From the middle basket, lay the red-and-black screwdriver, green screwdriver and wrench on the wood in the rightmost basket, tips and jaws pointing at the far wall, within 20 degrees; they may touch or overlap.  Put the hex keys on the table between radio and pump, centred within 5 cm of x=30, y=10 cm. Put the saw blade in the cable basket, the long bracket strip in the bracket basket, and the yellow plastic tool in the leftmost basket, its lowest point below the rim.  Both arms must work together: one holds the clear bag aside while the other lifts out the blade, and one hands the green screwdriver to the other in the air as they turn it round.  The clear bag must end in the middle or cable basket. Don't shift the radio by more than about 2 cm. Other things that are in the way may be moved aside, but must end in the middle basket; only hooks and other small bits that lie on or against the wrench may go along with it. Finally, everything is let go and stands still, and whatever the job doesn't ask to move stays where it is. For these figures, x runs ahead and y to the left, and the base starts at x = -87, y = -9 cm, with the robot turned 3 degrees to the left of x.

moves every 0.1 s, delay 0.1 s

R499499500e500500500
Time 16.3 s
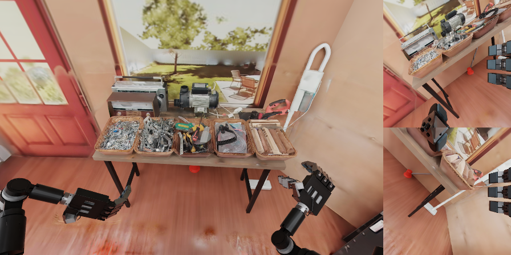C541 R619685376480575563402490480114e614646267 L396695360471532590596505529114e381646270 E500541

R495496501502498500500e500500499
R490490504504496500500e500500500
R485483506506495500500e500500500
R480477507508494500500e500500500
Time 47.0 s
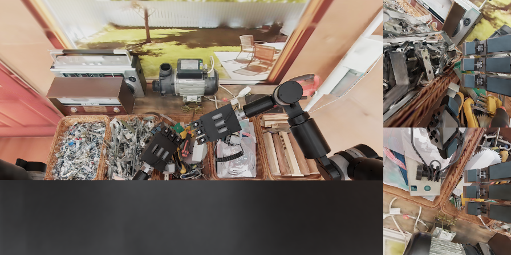C563 R523676327525589537593489466044e603635282 L464695325461582541496454589037e378637259 E500563

L500501502
L500501502
L500501503
L500501503
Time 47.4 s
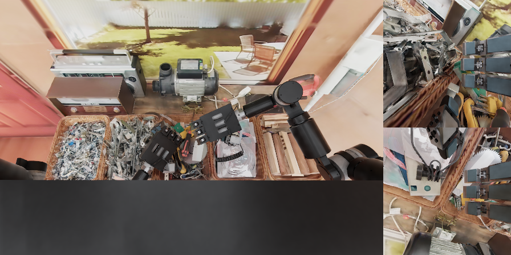C563 R523676327525589537593489466044e603635282 L464695326461582541496454589037e379637259 E500563

hold
L500501501501500500492
L500501502501500500492
L500500502
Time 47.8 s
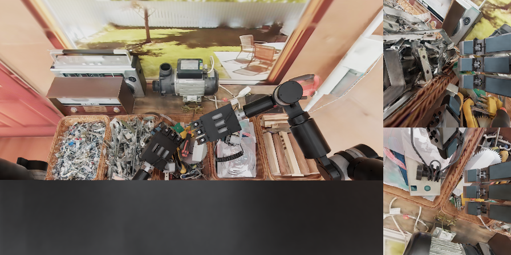C563 R523676327525589537593489466044e603635282 L465696327461582541496454589028e379637260 E500563

L500501502
L499501503
L499501503
L500501502
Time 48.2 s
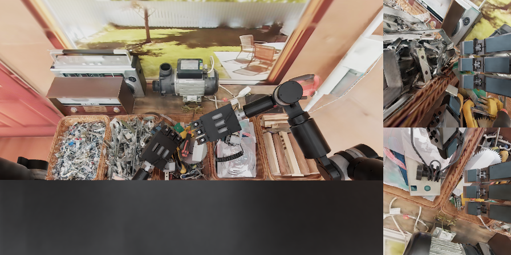C563 R523676327525589537593489466044e603635282 L465696328461582542496453588028e380637260 E500563

hold
L500501502
L500501502
L499501502
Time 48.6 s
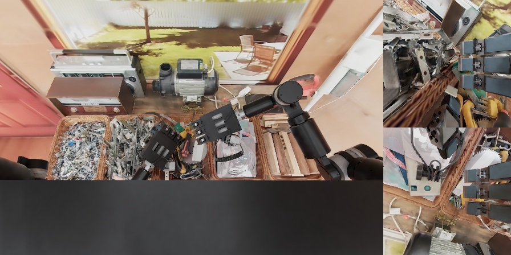C563 R523676327525589537593489466044e603635282 L465696328461582542497453588028e380637261 E500563

L499501502
L500501503
L500501502
L500501502500500500492
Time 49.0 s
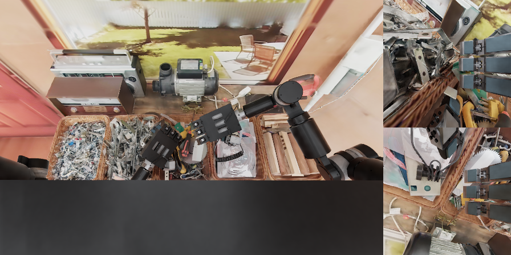C563 R523676327525589537593489466044e603635282 L464696329461582542496453588028e380637261 E500563

L500501502500500500492
L500501503
L500501502
L499501502
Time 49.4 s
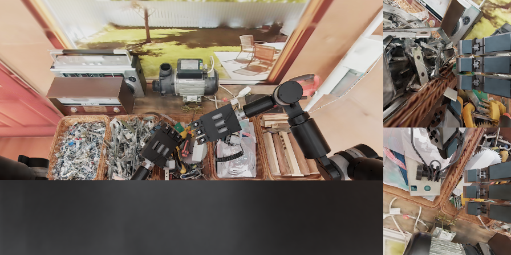C563 R523676327525589537593489466044e603635282 L464697330461582542496453588020e380637262 E500563

L499501502
hold
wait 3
L500501500500500500494
L500502500500500500494
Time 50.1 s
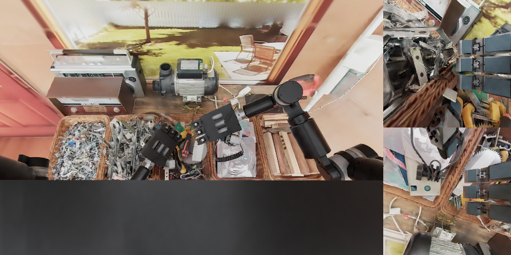C563 R523676327525589537593489466044e603635282 L464697331461582542496453588016e380637262 E500563

L499502500500500500496
L499501500500500500495
L500501500500500500496
L500500500500500500494
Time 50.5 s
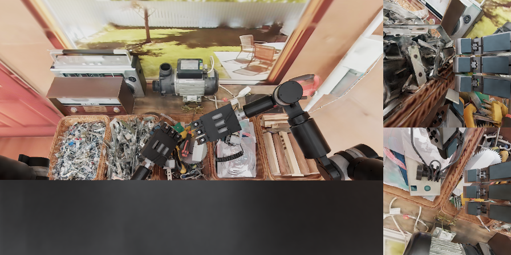C563 R523676327525589537593489466044e603635282 L464698331462582541496454589004e381637262 E500563

hold
L498500500
L499498500
L500494499
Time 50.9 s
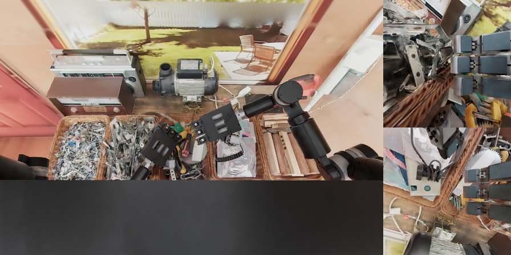C563 R523676327525589537593489466044e603635282 L464698331462583541496454589000e380637262 E500563

L500490499
L500488499
L501488499
L501489498
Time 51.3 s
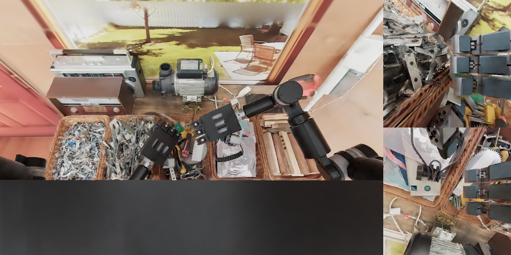C563 R523676327525589537593489466044e603635282 L464693331461582542496453588000e378637262 E500563

L501489498
L500494499
hold
hold
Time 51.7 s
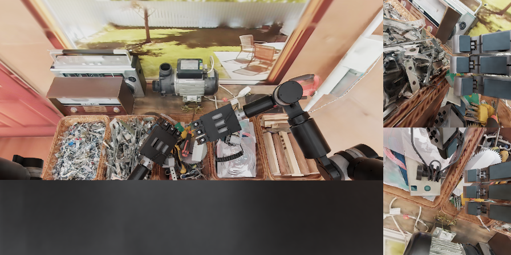C563 R523676327525589537593489466044e603635282 L465690330461582542496453588000e376636262 E500563

hold
hold
hold
L500494500
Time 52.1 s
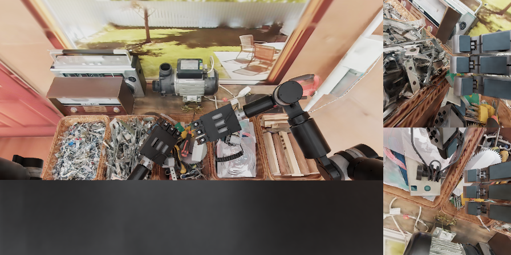C563 R523676327525589537593489466044e603635282 L464690330461582542496453588000e376636262 E500563

L500488500
L499486500
L499489500
L499489500
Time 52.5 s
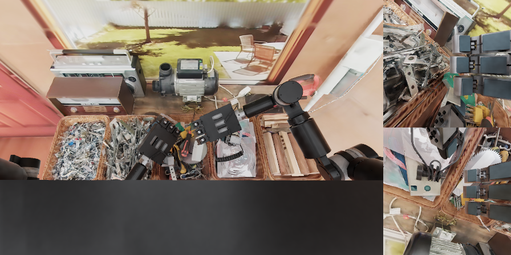C563 R523676327525589537593489466044e603635282 L464685330461582542496453588000e374636262 E500563

L499487500
L499487500
L499488500
L498488500
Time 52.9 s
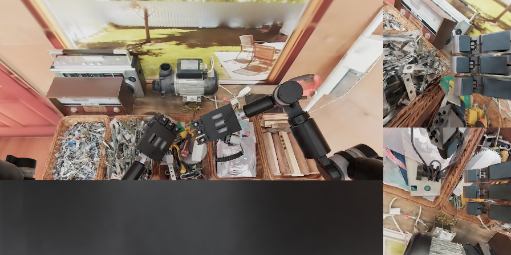C563 R523676327525589537593489466044e603635282 L464679330461582542496453588000e371635261 E500563

L497488500
L497487500
L497488500
L495490500
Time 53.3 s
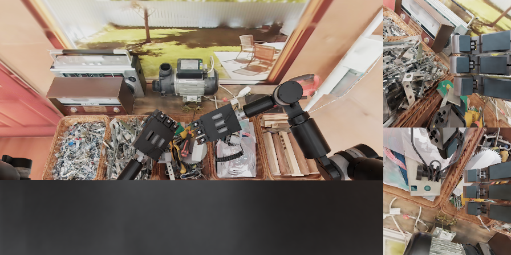C563 R523676327525589537593489466044e603635282 L463674330461582542496453588000e368635261 E500563

L493490501500502500500
L492489501
L491489501500501500500
L495494500
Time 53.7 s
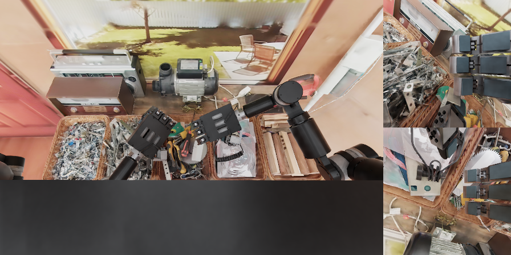C563 R523676327525589537593489466044e603635282 L460669331462582543498453588000e363633262 E500563

R494501500 L493496501500502499500
R488501500 L489495501500503499500
R486501500 L486494502500503500500
R487502500 L487494501500503500500
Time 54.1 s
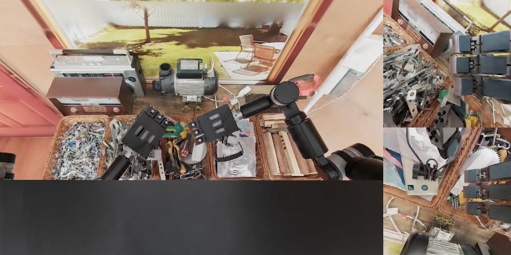C563 R520677327525590537593488466044e601635282 L456667331464582544500453588000e357631264 E500563

R488502500 L489495501500503500500
R488502500 L489496502
R487502500 L487496502500502500500
R486501500 L487496501500503500500
